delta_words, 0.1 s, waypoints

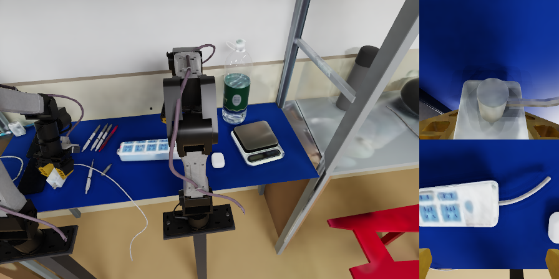R -81 556 600, -14 99 6, 99 14 -2, 93. L -502 682 477, -3 92 -39, 99 -1 -12, 36. Camera 708, 0 73 69, 100 0 0

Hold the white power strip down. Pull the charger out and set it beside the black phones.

R right 0 tipaway 0 open 1 L right 1 tipaway 1 open 23
